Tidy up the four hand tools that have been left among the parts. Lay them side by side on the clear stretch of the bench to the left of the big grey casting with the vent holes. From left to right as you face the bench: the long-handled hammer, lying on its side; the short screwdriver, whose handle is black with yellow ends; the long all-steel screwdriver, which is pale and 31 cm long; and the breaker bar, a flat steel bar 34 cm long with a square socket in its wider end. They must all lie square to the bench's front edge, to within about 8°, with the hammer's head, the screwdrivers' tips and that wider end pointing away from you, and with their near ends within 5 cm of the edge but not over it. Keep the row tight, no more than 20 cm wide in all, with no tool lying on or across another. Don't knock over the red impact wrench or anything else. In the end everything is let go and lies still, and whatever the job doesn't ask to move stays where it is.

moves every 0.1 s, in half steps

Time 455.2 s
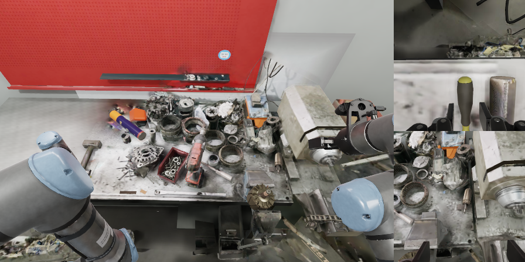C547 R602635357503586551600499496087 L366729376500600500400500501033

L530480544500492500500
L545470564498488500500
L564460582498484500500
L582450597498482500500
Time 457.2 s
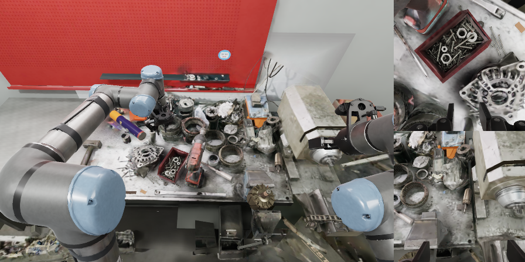C547 R602635357503586551600499496087 L462685417500600500411500455033

L720420453500476500500
L733416435500474500500
L684434444498480500500
L682434432498480500500
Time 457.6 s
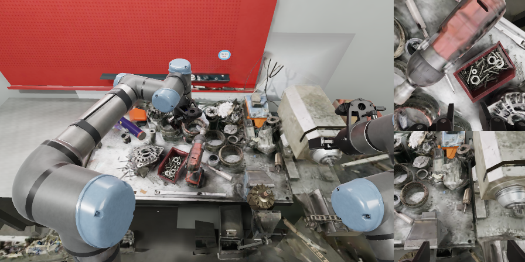C547 R602635357503586551600499496087 L488675411500600500415500447033

L677434422498480500500
L679434412500480500500
L674434405500480500500
L658440405500480500500
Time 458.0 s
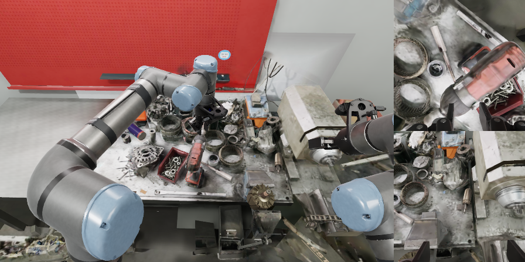C547 R602635357503586551600499496087 L509667401500600500420500440033

L635450412500484500500
L607460426500486500500
L575472445500490500500
L548484465500494500500
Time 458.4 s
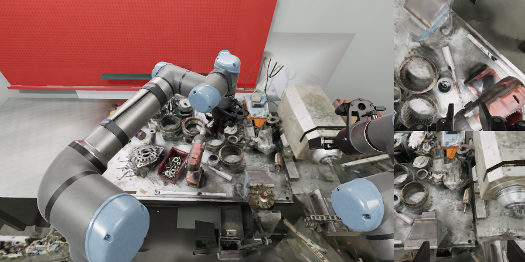C547 R602635357503586551600499496087 L523661392501600500424501435033

L527492480
L513498490
L506502497
L504504499
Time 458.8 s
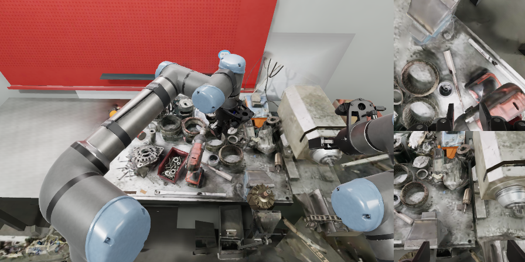C547 R602635357503586551600499496087 L525660390501600501425501434033

L502504500
L502504502
L500504502
L500504502
L500504502
L500504500
L500504500
L500504500
L500504500
L503520506498498500500
L513564518498494500500
L523626535498488498500
L533696548497480496500
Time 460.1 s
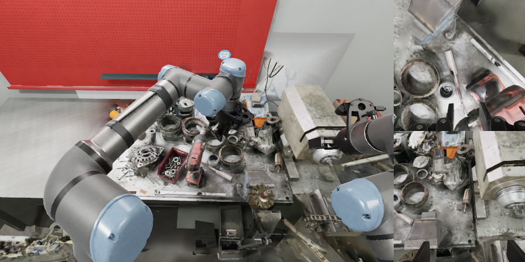C547 R602635357503586551600499496087 L527667392501600500426500433033

L536758552495474497500
L528716540495478497500
L521742531495474497500
L513754518495472497500
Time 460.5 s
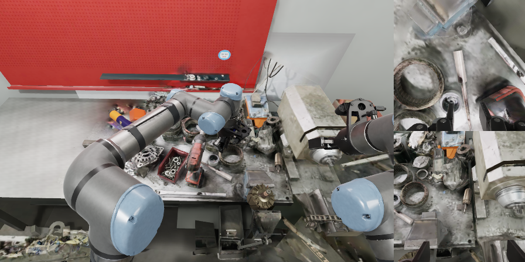C547 R602635357503586551600499496087 L531694397502600499433500426033

L506704511497478496500
L500708500497478496500
L495690493497480496500
L493658491498484498500
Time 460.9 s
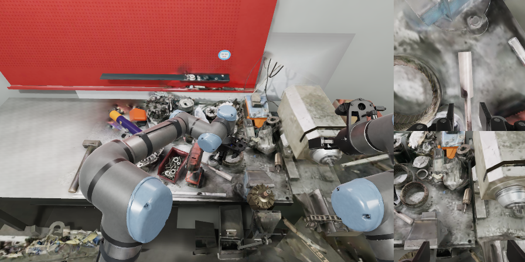C547 R602635357503586551600499496087 L531720398504600498440501420033

L493612491498488498500
L495570493498492498500
L495538497
L498520498
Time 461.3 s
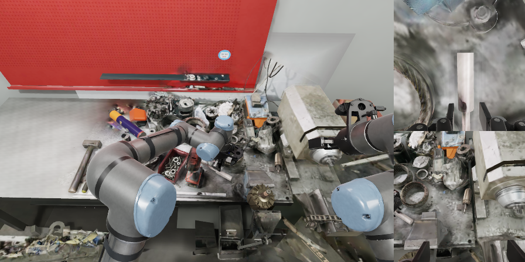C547 R602635357503586551600499496087 L531730397504600497443500418033

L498510500
L498506500
hold
hold
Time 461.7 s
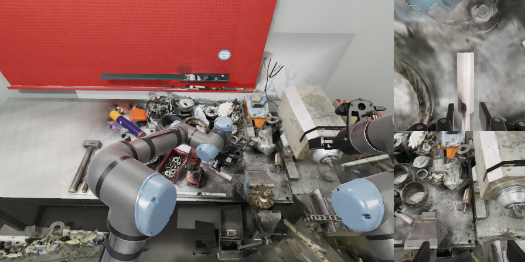C547 R602635357503586551600499496087 L531731397505600497444500417033

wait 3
L500510500
L500522500
L500534500
L498542500
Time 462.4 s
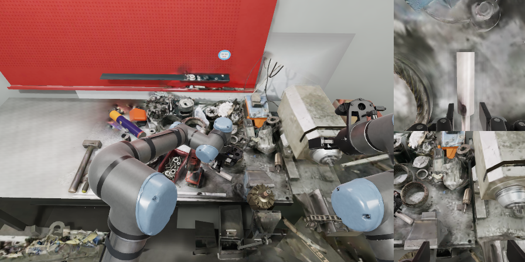C547 R602635357503586551600499496087 L531733397505600497444500417033

L498542500
L498538500
L498534500
L498526500
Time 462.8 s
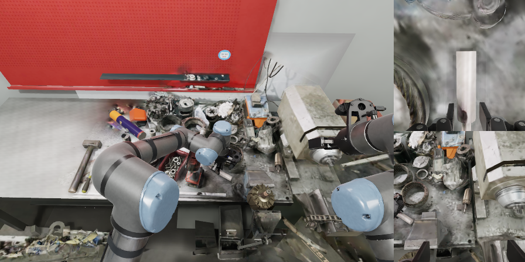C547 R602635357503586551600499496087 L530738397505600497444500417033

L500522500
L500516500
L500512500
L500506500500500500467
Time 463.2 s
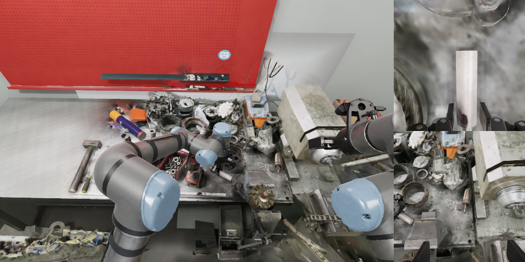C547 R602635357503586551600499496087 L530740397505600497444500417033

L500504500500500500467
L500502500500500500467
hold
L500500500500500502481
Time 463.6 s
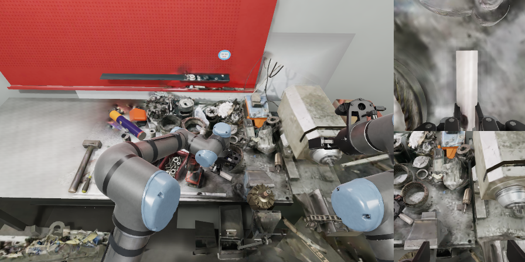C547 R602635357503586551600499496087 L530741397505600497444500417020

L500500500500500502481
L500500500500500502481
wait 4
L500488498
L500476498
L500464498
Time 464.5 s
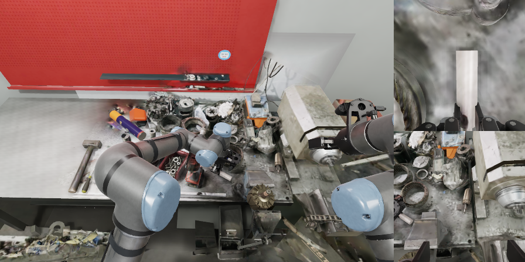C547 R602635357503586551600499496087 L530740397504600497444499417019

L502454500
L504446501
L504444501
L504442501
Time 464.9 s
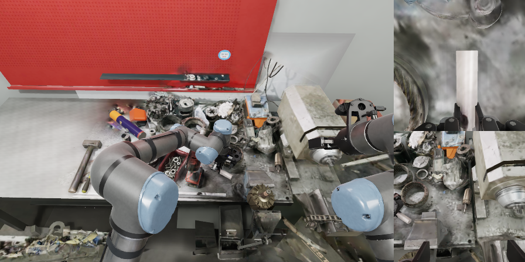C547 R602635357503586551600499496087 L530735397504600496444499417020

L504454501
L502464502
L502476502
L502484502
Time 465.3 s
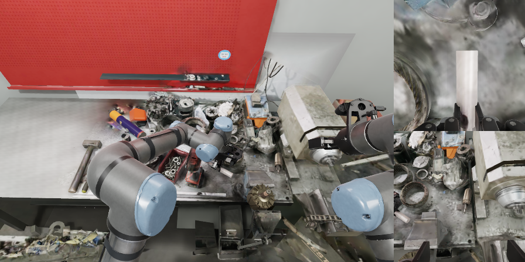C547 R602635357503586551600499496087 L530732397504600496444499417020

L502488502
L502490502
L502492502
L502494502
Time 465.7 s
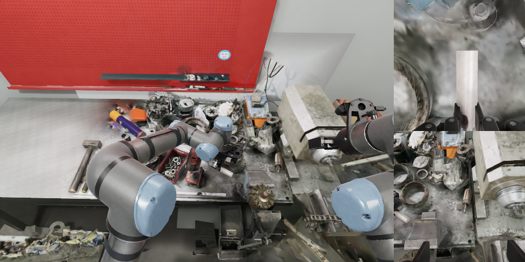C547 R602635357503586551600499496087 L530731397504600497444500417020

L502496500
hold
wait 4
L499500496500504500490
L502494488500514500490
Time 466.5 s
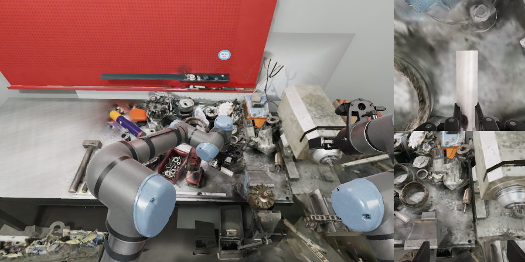C547 R602635357503586551600499496087 L530730397504600497444500417020

L504484473500530500490
L506472455500548500490
L507462438500566500490
L508452426500580500490
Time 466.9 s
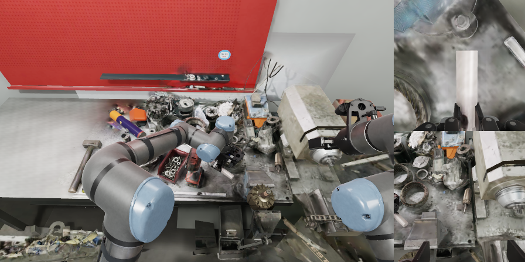C547 R602635357503586551600499496087 L531727393504600497430500428020

L509448418500590500490
L506446414500594500490
L504448415500594500490
L503452421498586500490
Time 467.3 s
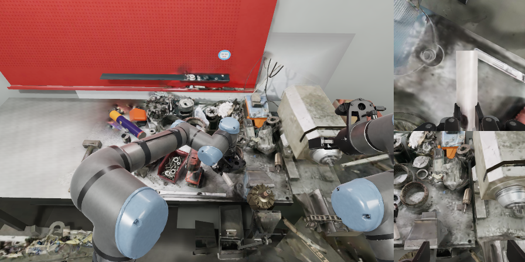C547 R602635357503586551600499496087 L532721384503600496411500455019

L502460431498574500490
L501470447498556500490
L499482464498538500490
L499490478500522500490
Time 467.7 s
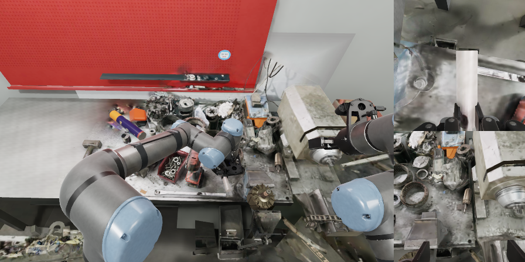C547 R602635357503586551600499496087 L533716376501600495401500484020

L498496488500512500490
L499500494
L497502496
hold
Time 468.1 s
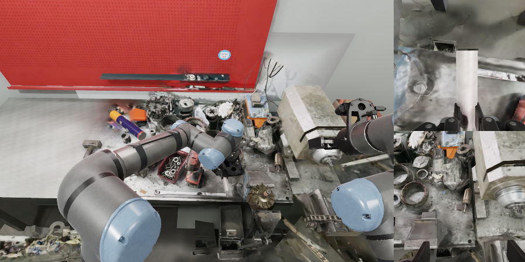C547 R602635357503586551600499496087 L532715375501600495401500488020

L494486499502504500490
L480440503506512497490
L456376502511526494490
L429310498517540492490
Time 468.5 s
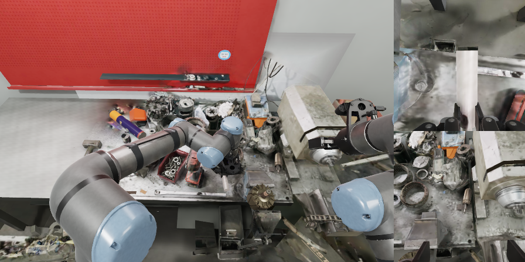C547 R602635357503586551600499496087 L531709375502600497400502493020

L402258490523554491490
L415300488519544493490
L402290476521548493490
L398296464523548495490
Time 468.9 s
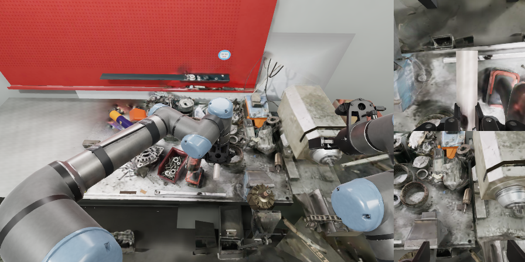C547 R602635357503586551600499496087 L520682374506600505401505513020

L395306456524548497490
L411340458520540497490
L435392469514528500490
L459438480508516499490
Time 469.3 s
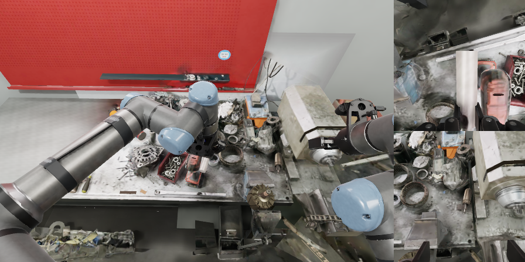C547 R602635357503586551600499496087 L510662370509599512405505530020

L478470489504508499490
L489488495
L493496497
hold
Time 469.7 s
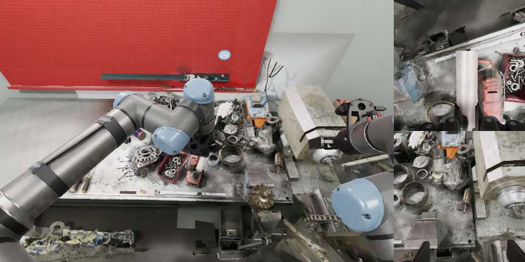C547 R602635357503586551600499496087 L508659369510599514406505533020

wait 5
L490508512
L463528538499496504490
L418558578499494506490
L360594621497488508490
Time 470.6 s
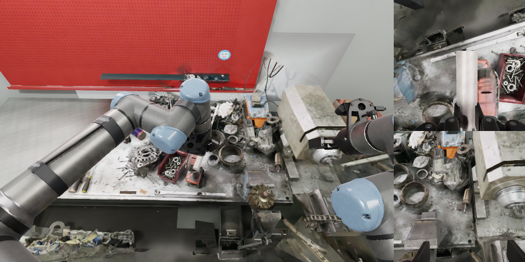C547 R602635357503586551600499496087 L503662372508599513405504532020

L294630654493484511490
L322612628495486509490
L272634633491484509490
L327600593493488507490
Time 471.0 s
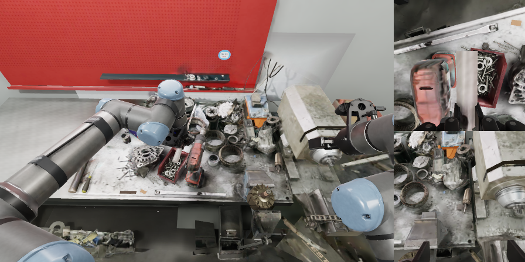C547 R602635357503586551600499496087 L484674387504599511404501526020

L269628595491486507490
L320598568493488505490
L257628565491484507490
L310600545493488505490
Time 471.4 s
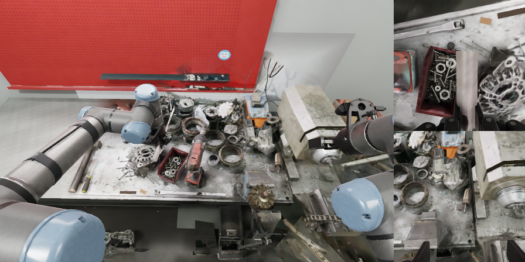C547 R602635357503586551600499496087 L459688398501600508402499521020

L250628533491484505490
L307598519492488503490
L256624502488484504490
L313594494492488501490
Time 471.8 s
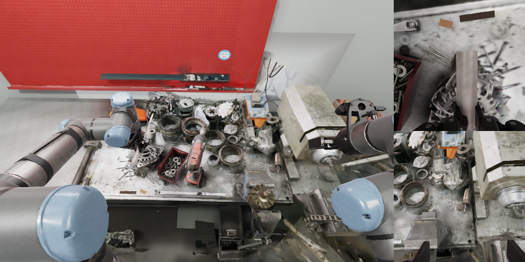C547 R602635357503586551600499496087 L429703402499600504401498514020

L272616472488486502490
L250628447488484500490
L297604450490486499490
L292608430490486497490
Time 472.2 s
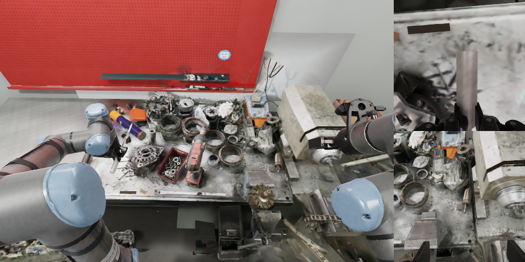C547 R602635357503586551600499496087 L402717397498600499400499508020

L311600420490486497490
L329592417492488497490
L365574428493490497490
L410550448496492499490
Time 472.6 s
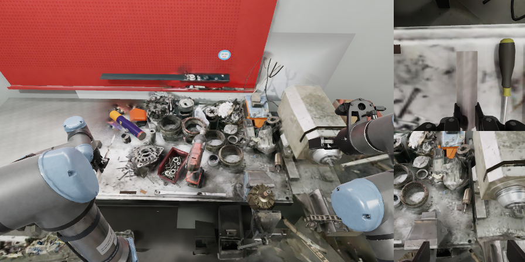C547 R602635357503586551600499496087 L382727388500600496400500503020

L447530469
L473516484
L487508494
L493504497
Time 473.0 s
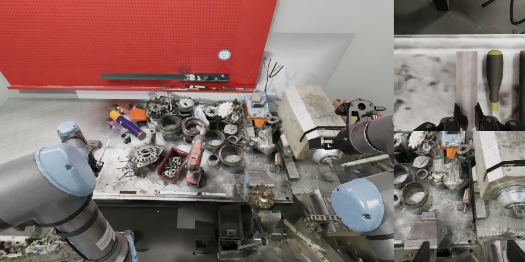C547 R602635357503586551600499496087 L377730385500600495400500501020

L496502501
L498502500
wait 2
L498514500
L498526500
L498536500
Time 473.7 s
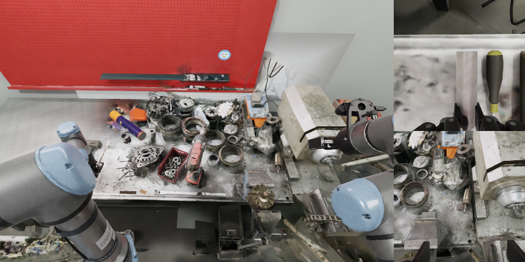C547 R602635357503586551600499496087 L377731385500600495400500501020

L500544500
L500546500
L500542500
L500536502
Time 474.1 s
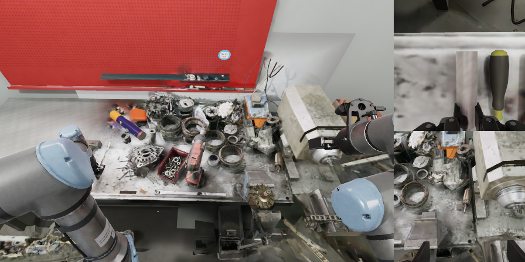C547 R602635357503586551600499496087 L377737385500600495400500501020

L500528502
L500522502
L500516500
L500512500
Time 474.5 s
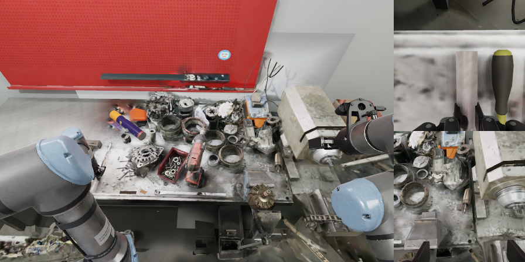C547 R602635357503586551600499496087 L377739385500600495400500501020

L500508500500500500514
L500506500500500500509
L500504502500500500509
L500502502500500500509
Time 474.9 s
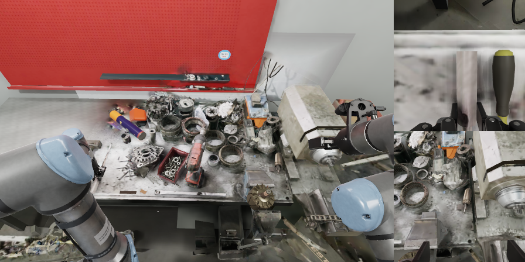C547 R602635357503586551600499496087 L377740385500600495400500501025

hold
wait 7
L500488500
L500476500
L500464498
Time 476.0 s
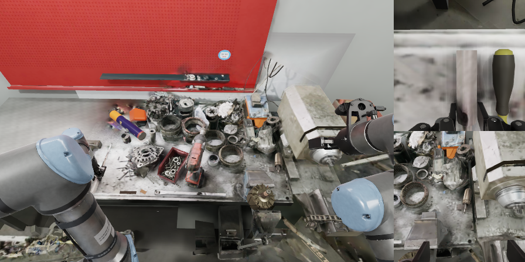C547 R602635357503586551600499496087 L377740385500600495400500501028

L500454498
L500456498
L500456498
L500454500
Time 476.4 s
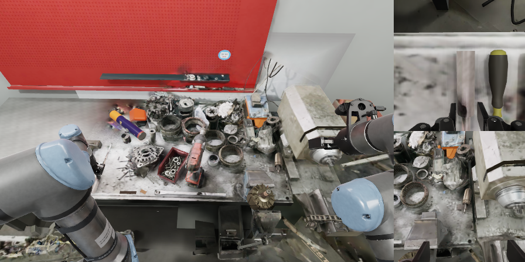C547 R602635357503586551600499496087 L377734385500600495400500501028

L500458500
L500468500
L500480500
L500488498
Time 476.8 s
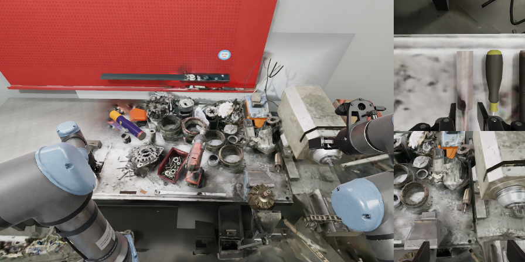C547 R602635357503586551600499496087 L377730386500600495400500501028

L500494498
L500496498
hold
L530494496502512498500
L609486483505540495500
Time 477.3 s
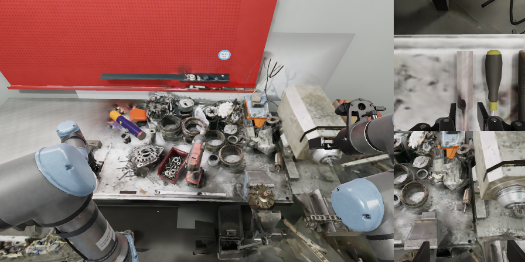C547 R602635357503586551600499496087 L377730385500600495400500501028

L712478454513578490500
L697482454511572490500
L761480419516598486500
L700488431512576488500
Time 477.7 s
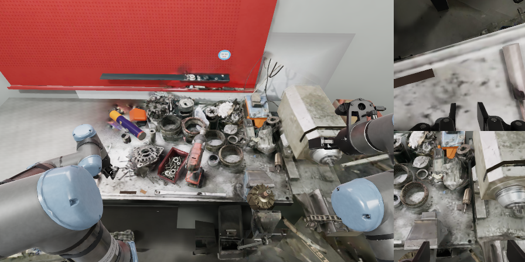C547 R602635357503586551600499496087 L402727380504600499406504533028

L737490394516596486500
L738494371516602486500
L690496390512582488500
L655498399511570490500
